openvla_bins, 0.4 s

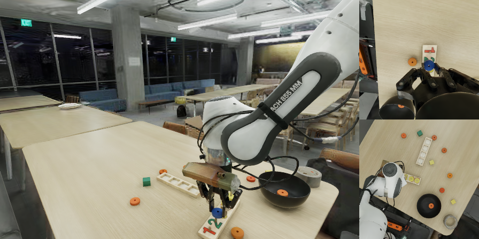R 117 277 607, 4 97 24, -81 -11 57, 36. Camera 485, -2 -97 -26

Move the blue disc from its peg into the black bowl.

128 128 128 128 128 128 52
